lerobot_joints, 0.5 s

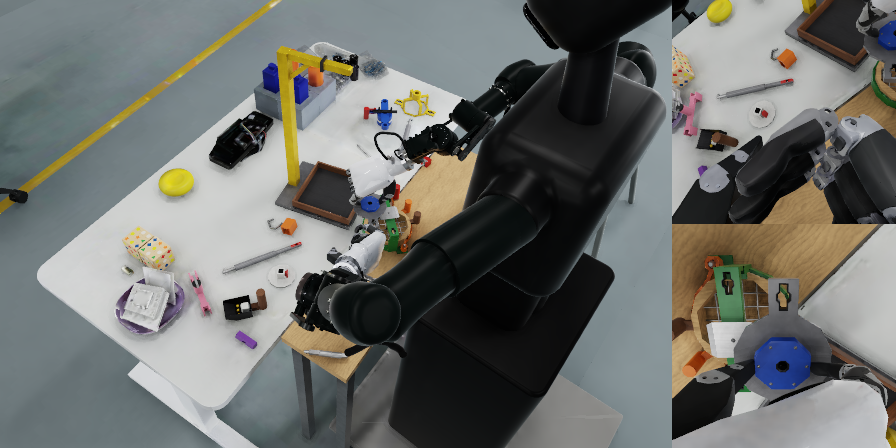R joints 54 -2 12 86 -127 33 -28, 357 40 112, 1 -1 -100, 66 75 0, 43, tips -15 113 193, -15 181 201, -26 128 150, -48 134 143, -69 139 137. L joints -58 76 14 -105 -129 34 30, 283 233 190, 68 -10 -72, -45 -84 -31, 34, tips 57 128 192, 60 184 201, 60 135 146, 80 139 136, 101 145 128. Camera -145 775 1143, 40 -48 -78, -77 -64 0
{"right_j1.pos": 53.8, "right_j2.pos": -2.2, "right_j3.pos": 12.0, "right_j4.pos": 86.5, "right_j5.pos": -127.1, "right_j6.pos": 33.4, "right_j7.pos": -28.4, "right_grip.pos": 45, "right_thumb_x.pos": -14.5, "right_thumb_y.pos": 112.7, "right_thumb_z.pos": 192.8, "right_index_x.pos": -15.2, "right_index_y.pos": 180.9, "right_index_z.pos": 200.7, "right_middle_x.pos": -26.3, "right_middle_y.pos": 127.5, "right_middle_z.pos": 149.7, "right_ring_x.pos": -47.7, "right_ring_y.pos": 133.9, "right_ring_z.pos": 143.5, "right_little_x.pos": -68.8, "right_little_y.pos": 139.3, "right_little_z.pos": 137.3, "left_j1.pos": -57.7, "left_j2.pos": 76.3, "left_j3.pos": 14.4, "left_j4.pos": -105.0, "left_j5.pos": -129.4, "left_j6.pos": 34.1, "left_j7.pos": 30.1, "left_grip.pos": 35, "left_thumb_x.pos": 57.4, "left_thumb_y.pos": 128.1, "left_thumb_z.pos": 192.4, "left_index_x.pos": 60.0, "left_index_y.pos": 184.4, "left_index_z.pos": 201.4, "left_middle_x.pos": 59.8, "left_middle_y.pos": 135.4, "left_middle_z.pos": 146.1, "left_ring_x.pos": 79.7, "left_ring_y.pos": 139.3, "left_ring_z.pos": 136.2, "left_little_x.pos": 100.6, "left_little_y.pos": 144.6, "left_little_z.pos": 128.3}

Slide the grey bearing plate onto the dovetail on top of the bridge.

{"right_j1.pos": 53.4, "right_j2.pos": -0.7, "right_j3.pos": 11.1, "right_j4.pos": 84.2, "right_j5.pos": -127.8, "right_j6.pos": 32.0, "right_j7.pos": -28.0, "right_grip.pos": 0, "right_thumb_x.pos": -14.5, "right_thumb_y.pos": 112.5, "right_thumb_z.pos": 192.8, "right_index_x.pos": -15.2, "right_index_y.pos": 180.9, "right_index_z.pos": 200.7, "right_middle_x.pos": -26.3, "right_middle_y.pos": 127.5, "right_middle_z.pos": 149.7, "right_ring_x.pos": -47.7, "right_ring_y.pos": 133.9, "right_ring_z.pos": 143.5, "right_little_x.pos": -68.8, "right_little_y.pos": 139.3, "right_little_z.pos": 137.3, "left_j1.pos": -57.7, "left_j2.pos": 76.3, "left_j3.pos": 14.4, "left_j4.pos": -105.0, "left_j5.pos": -129.4, "left_j6.pos": 34.1, "left_j7.pos": 30.1, "left_grip.pos": 38, "left_thumb_x.pos": 57.4, "left_thumb_y.pos": 128.3, "left_thumb_z.pos": 192.4, "left_index_x.pos": 60.0, "left_index_y.pos": 184.3, "left_index_z.pos": 201.4, "left_middle_x.pos": 59.8, "left_middle_y.pos": 135.4, "left_middle_z.pos": 146.1, "left_ring_x.pos": 79.7, "left_ring_y.pos": 139.3, "left_ring_z.pos": 136.2, "left_little_x.pos": 100.6, "left_little_y.pos": 144.6, "left_little_z.pos": 128.3}
